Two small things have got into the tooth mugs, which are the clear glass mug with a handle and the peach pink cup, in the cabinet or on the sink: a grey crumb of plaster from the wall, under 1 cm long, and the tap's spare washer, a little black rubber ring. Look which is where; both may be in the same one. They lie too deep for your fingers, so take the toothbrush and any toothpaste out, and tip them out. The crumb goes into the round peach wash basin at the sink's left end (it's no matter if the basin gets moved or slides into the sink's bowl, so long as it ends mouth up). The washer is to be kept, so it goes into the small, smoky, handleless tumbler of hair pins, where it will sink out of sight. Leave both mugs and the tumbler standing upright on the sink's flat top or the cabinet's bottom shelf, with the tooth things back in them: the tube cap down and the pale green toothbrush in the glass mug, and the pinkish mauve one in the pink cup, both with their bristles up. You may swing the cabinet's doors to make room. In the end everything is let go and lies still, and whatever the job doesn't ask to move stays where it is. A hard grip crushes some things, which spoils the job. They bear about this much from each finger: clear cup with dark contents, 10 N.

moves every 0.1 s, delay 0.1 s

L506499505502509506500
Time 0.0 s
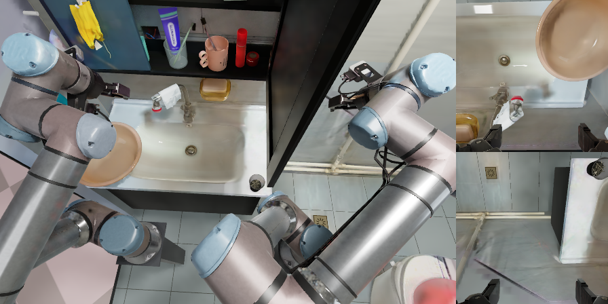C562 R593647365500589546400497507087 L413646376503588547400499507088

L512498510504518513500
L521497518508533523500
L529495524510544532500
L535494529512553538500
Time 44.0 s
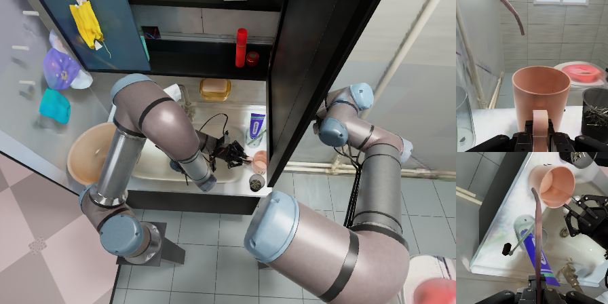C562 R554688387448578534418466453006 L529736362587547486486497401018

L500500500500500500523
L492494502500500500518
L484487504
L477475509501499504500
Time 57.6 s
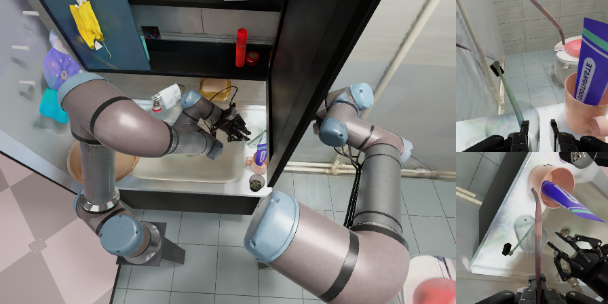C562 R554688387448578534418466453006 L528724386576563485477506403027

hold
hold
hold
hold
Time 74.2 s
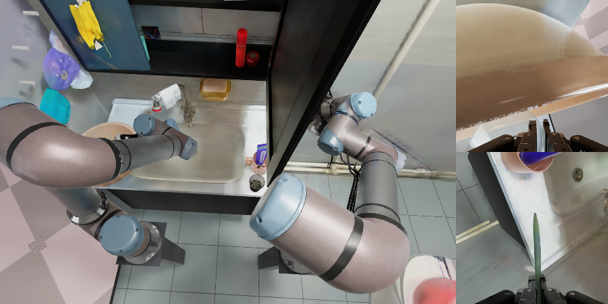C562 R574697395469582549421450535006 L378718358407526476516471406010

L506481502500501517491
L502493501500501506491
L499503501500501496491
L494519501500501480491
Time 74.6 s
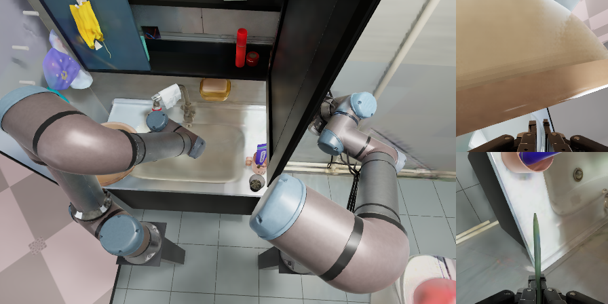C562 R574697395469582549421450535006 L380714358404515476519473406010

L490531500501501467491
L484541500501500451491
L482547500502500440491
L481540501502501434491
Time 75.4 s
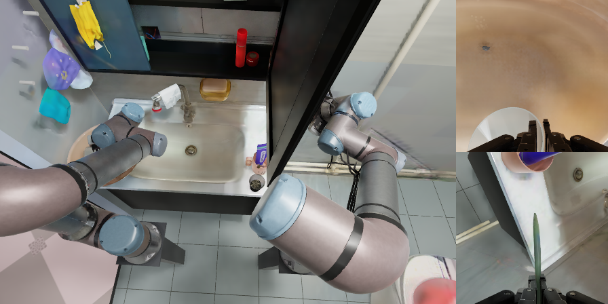C562 R574697395469582549421450535006 L373730357449582475495468405010

L494495504503502479491
L497495503503501490491
L499497502502501496491
L499498501
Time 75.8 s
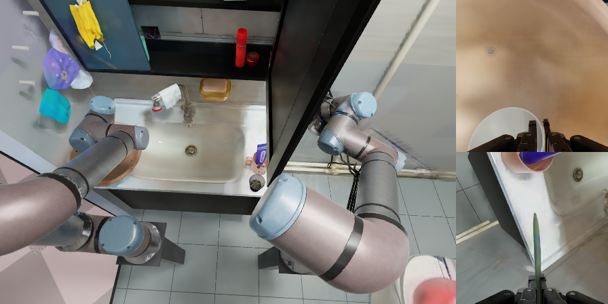C562 R574697395469582549421450535006 L371730358464591478488472405010

hold
hold
hold
hold
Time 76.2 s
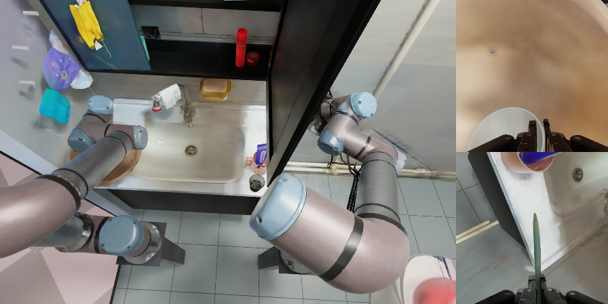C562 R574697395469582549421450535006 L371729358465591479488473404010

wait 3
L503495500500500491491
L506490501500500483491
L521479502500499475491
L535469504501499470491
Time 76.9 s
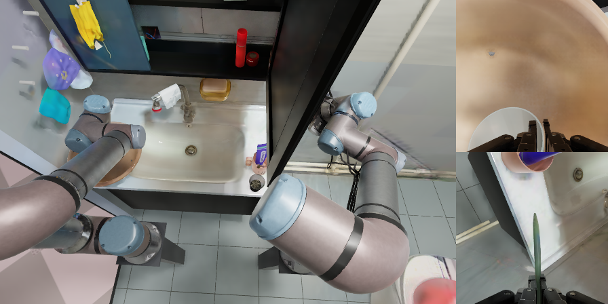C562 R574697395469582549421450535006 L372728358473594479485474405010

L556457506501498471491
L574449507502498473491
L585444508502497477491
L593441508501497479491
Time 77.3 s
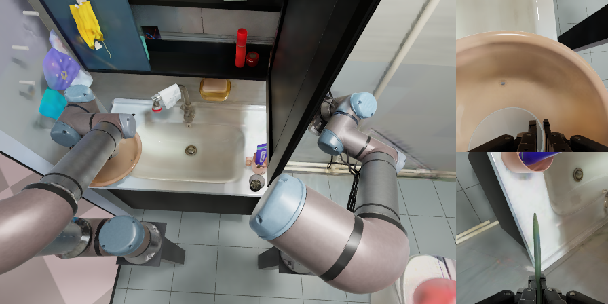C562 R574697395469582549421450535006 L383720359493598479482479404010

L595442508501497480491
L596444507501497481491
L597455505502496481491
L598466504502494480491
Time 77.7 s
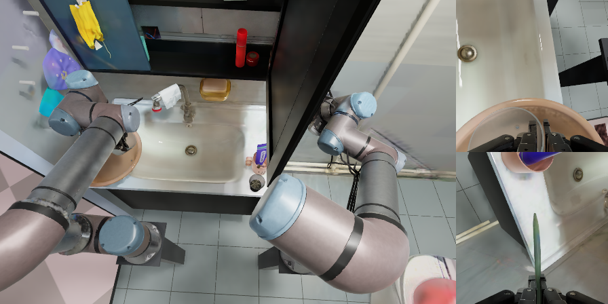C562 R574697395469582549421450535006 L408705362513597481481484403010

L600486501503492480491
L602502500503489480492
L604517497503487480492
L605525496503486479492
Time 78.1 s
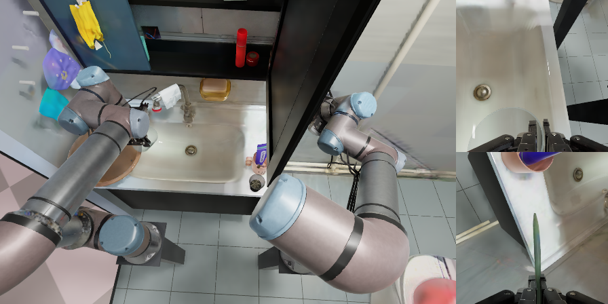C562 R574697395469582549421450535006 L429702363528595485485489402010

L605528495503486479492
L605529495503487479492
L604527498503490480492
L604525502503493481492
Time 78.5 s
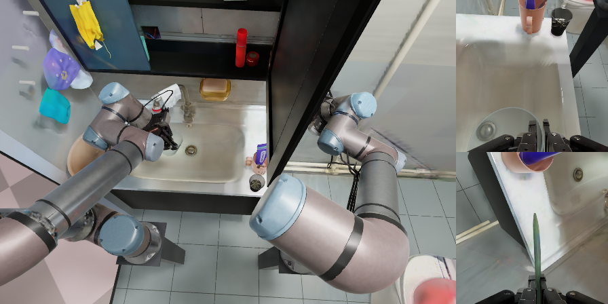C562 R574697395469582549421450535006 L458709363547588494497495400009

L604522508502499483492
L604520514502504484492
L604518518502508485492
L604517522502510486492
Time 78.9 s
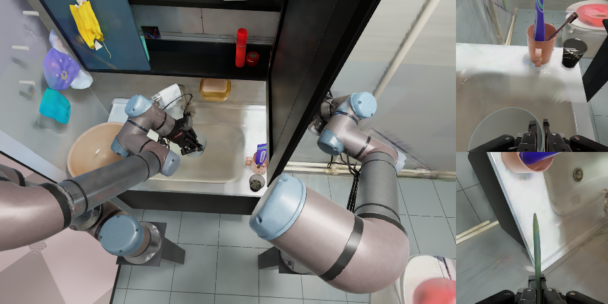C562 R574697395469582549421450535006 L482715366559581496497497400009

L605516524502511486492
L605516525502511486492
L605517525502511486492
L605517525502511486492
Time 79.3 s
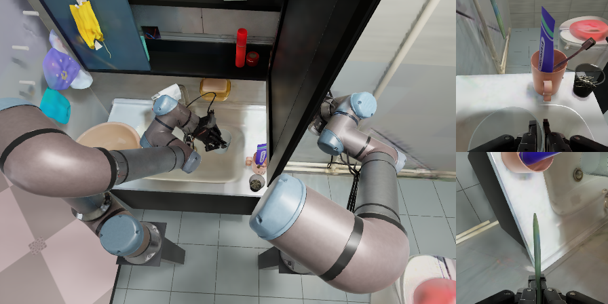C562 R574697395469582549421450535006 L504718372566575493489500401009

L603518524502511486492
L600519523502510487492
L585523519502509489492
L571526516502507491492
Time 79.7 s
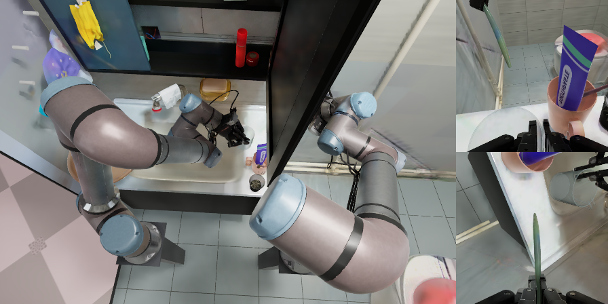C562 R574697395469582549421450535006 L531722379574566487479504402009

L548528510501505494492
L529529505500503496492
L513524502
L504519500
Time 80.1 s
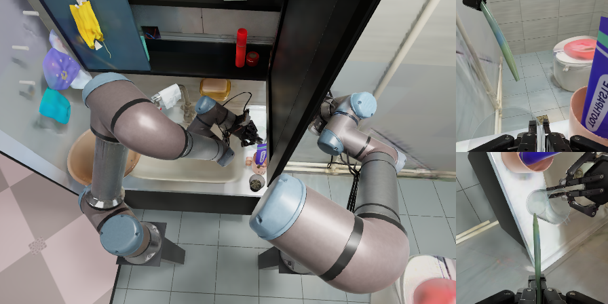C562 R574697395469582549421450535006 L542728381577562485476506403009

L501511499
L500505499
L499503500500500501520
L499503500500500501520
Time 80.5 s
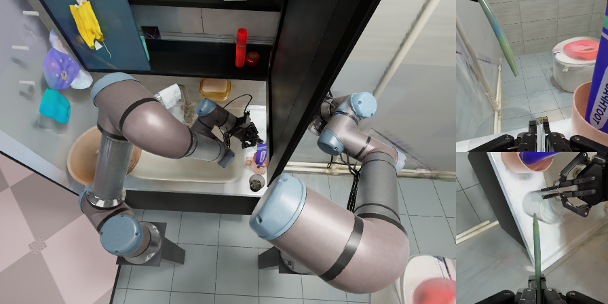C562 R574697395469582549421450535006 L543731381577561485476507403009

L499503500500500501520
L499503500500499501520
L500501500500500500513
hold
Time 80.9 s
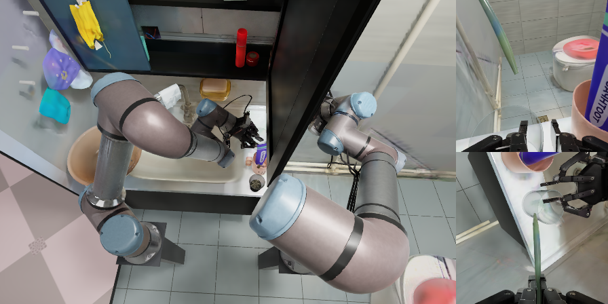C562 R574697395469582549421450535006 L542731381577562485476506403029

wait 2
L492493501
L483485502500499500500
L470471499499497497500
L460459496498495494500
L458446480495489486510
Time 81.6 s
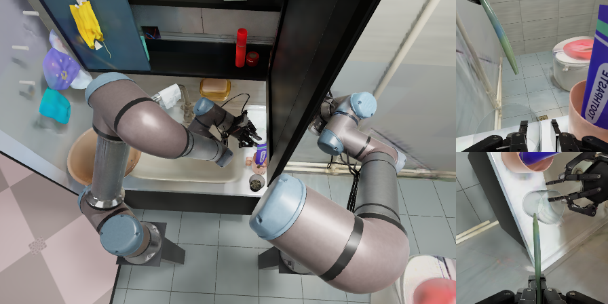C562 R574697395469582549421450535006 L539728381577561485477506403029

L459437466493483479510
L467433450491478472510
L474431438489474467510
L487442442490477470500
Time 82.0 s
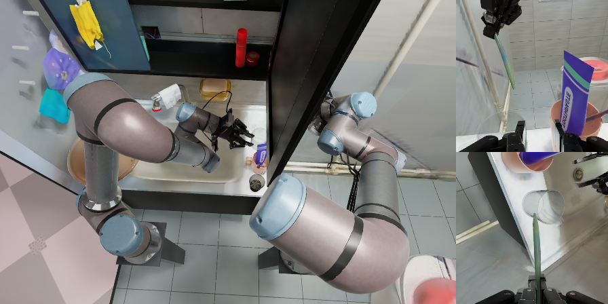C562 R574697395469582549421450535006 L530715375587549493490504401038

L496452450491480474500
L502470466494487482500
L505484482496493490500
L505493492498497495500
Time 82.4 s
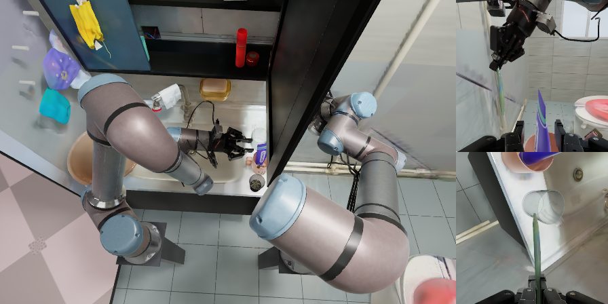C562 R574697395469582549421450535006 L528703363596529506507498400039

L504498498
L502500499
hold
hold
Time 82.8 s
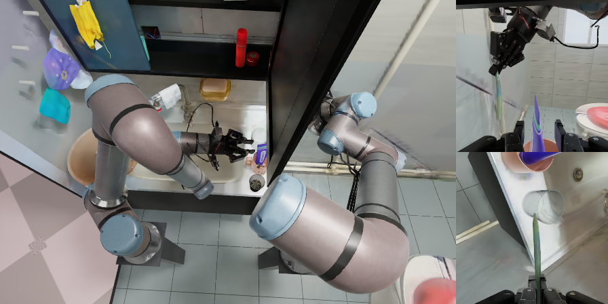C562 R574697395469582549421450535006 L529702361596526508509497400039

hold
L507502501
L513503502
L523506503499500500500
L530508504
L534509504
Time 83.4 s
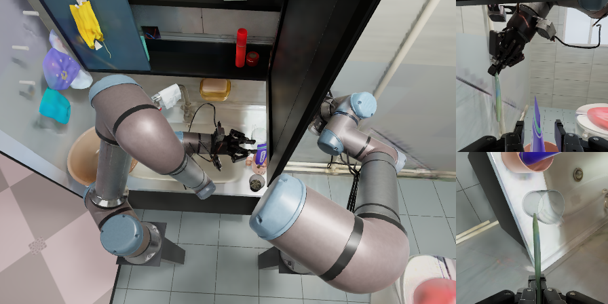C562 R574697395469582549421450535006 L533703362596526508509496400039

L536510504
L533509503
L528508502
L519506501
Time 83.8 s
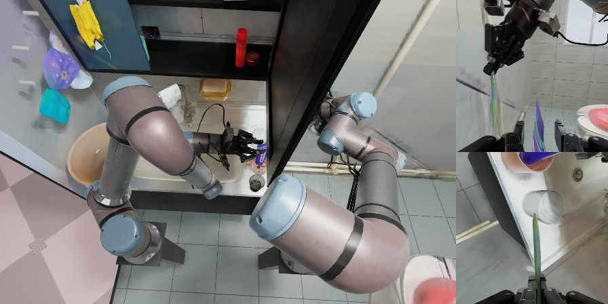C562 R574697395469582549421450535006 L541705363596526507509496400039

L511503501
L506502500499500500462
L502501500499500500462
L501500500499500500462
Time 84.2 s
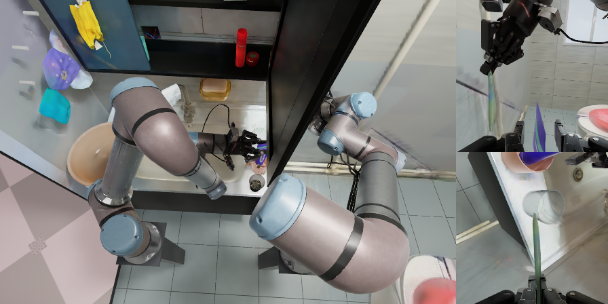C562 R574697395469582549421450535006 L544706363596526507509496400039

hold
L500500500500500500473
L500500500500500500487
L500500500500500500489
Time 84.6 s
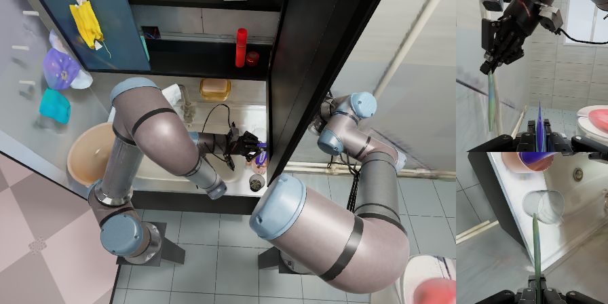C562 R574697395469582549421450535006 L544706363596526507509495401012

L500500500500500500489
L500491500500500500489
L500481499
L501463499
L501447498
L501435498
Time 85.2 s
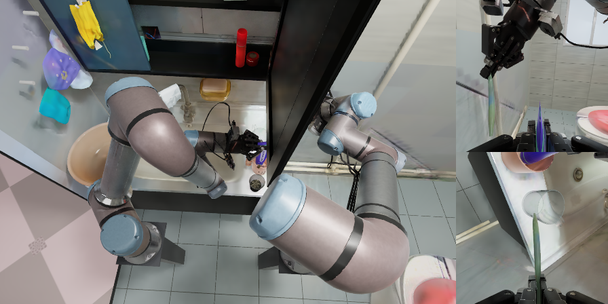C562 R574697395469582549421450535006 L544701363596526507509495401012

L501428499
L500433506501498500490
L499441513501497500490
L498458532502493500490
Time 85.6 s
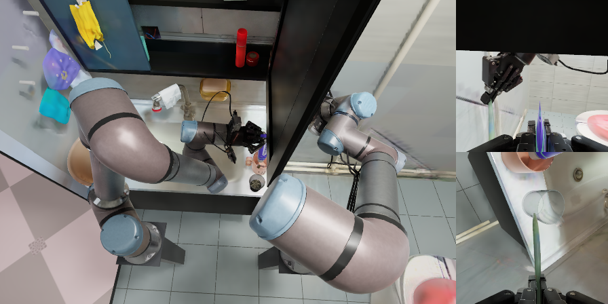C562 R574697395469582549421450535006 L545687363596526507509495401012

L497472550502490501490
L496486569503487501490
L495495582504485501490
L495503581504485501490
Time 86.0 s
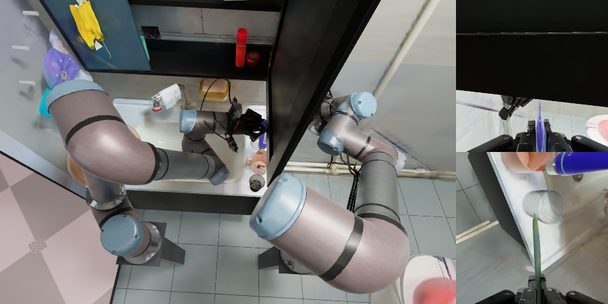C562 R574697395469582549421450535006 L544678376595526516518497402012

L495508576504486501490
L496511557503489500490
L497513539502493500490
L498510521501496500490
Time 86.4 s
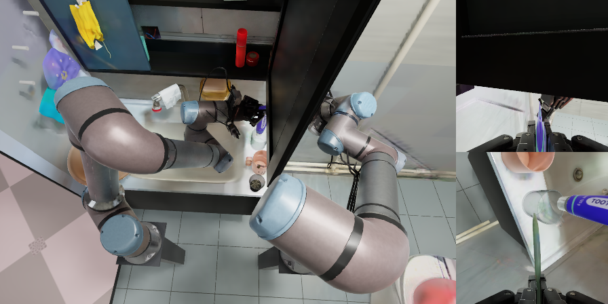C562 R574697395469582549421450535006 L543680391593527526527499404012

L498506508
L499503502
hold
hold
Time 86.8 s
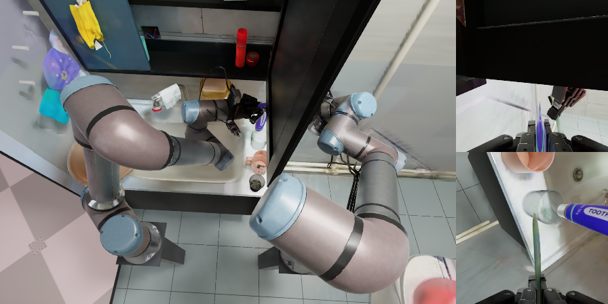C562 R574697395469582549421450535006 L543682394592526528529500404012

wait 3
L499508501
L500517501500500499490
L500531501
L500542501501501499490
L500550501
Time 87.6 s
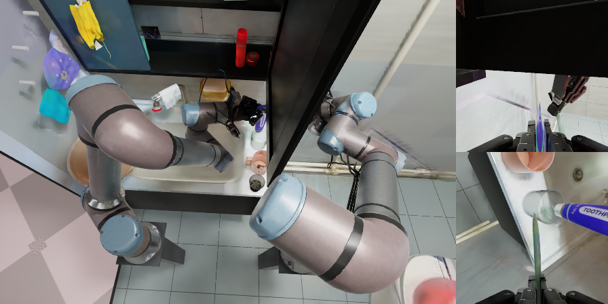C562 R574697395469582549421450535006 L543687394592526529530500404012

L499555501
L499552501
L499547500
L499536500
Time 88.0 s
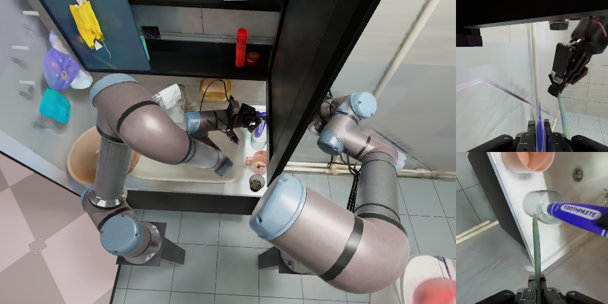C562 R574697395469582549421450535006 L543699394593525528529501404012

L499527500
L499516500
L499509501
L500504501500500500527
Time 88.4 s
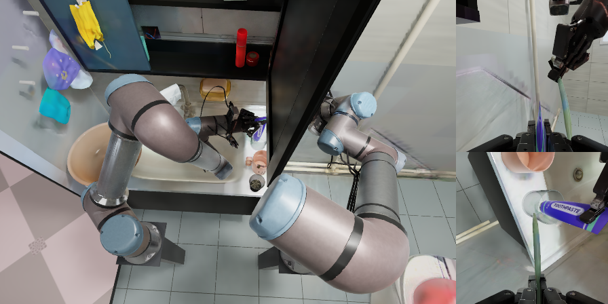C562 R574697395469582549421450535006 L543705394593525528529501404012

L500502501500500500527
L500501501500500500527
L500500501500500500527
L500500501500500500521
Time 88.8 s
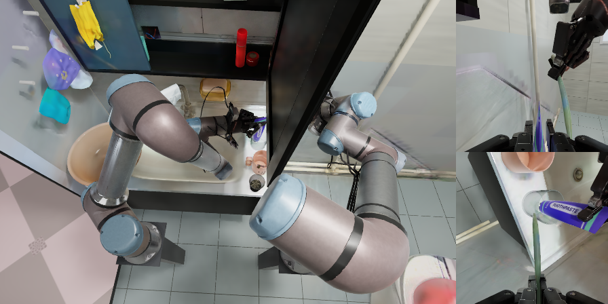C562 R574697395469582549421450535006 L543705394593525528529501404026

L500500501500500500506
hold
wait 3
R486501495505504497494 L488497496
R473501490511507494494 L476494493
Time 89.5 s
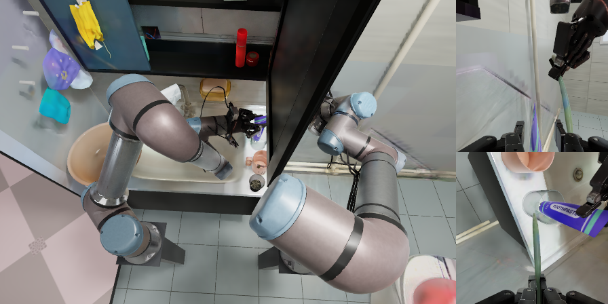C562 R574697395469582549421450535006 L543705394593525528529501404039

R457503487515509492494 L457488487
R446504485518510491494 L442482483500499499500
R446511489515508493494 L430476481500496499500
R449517492511506495494 L422472479500493499500
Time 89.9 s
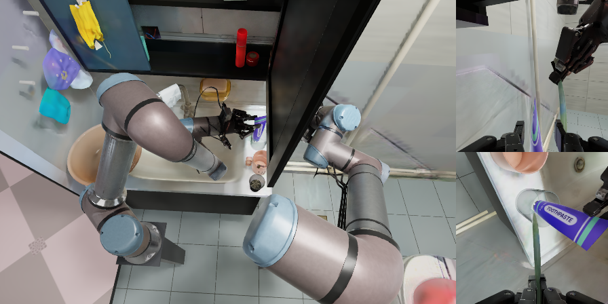C562 R564698392479577560420451535006 L532703391592525528529500404039

R461529496506503498494 L421467481500489500500
R472540498 L422464482500485500500
R481548499 L436468487500485500500
R487554499 L449472491500485500500
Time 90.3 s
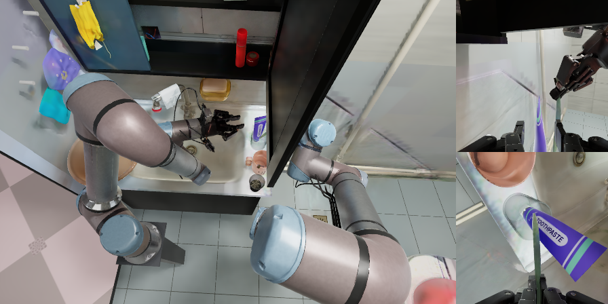C562 R555705391482574565420450534006 L514695387589525537538500408039

R491551498 L469482495500490500500
R493547498 L485491497500495500500
R495536498 L494496498
R497527499 L499499499
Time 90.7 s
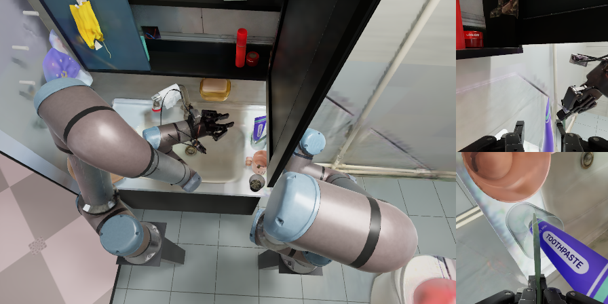C562 R553716391482574565420450534006 L507691386586525544545500411039

R498516499
R499508499
R500503499499500500530
R500501500499500500530
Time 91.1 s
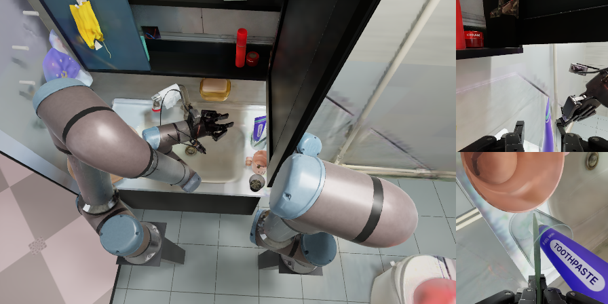C562 R552720391482574565420450534006 L506691386586526544545500411039

R500501500499500500530
R500500500500500500530
R500499500500500500521
R500499500500500500507
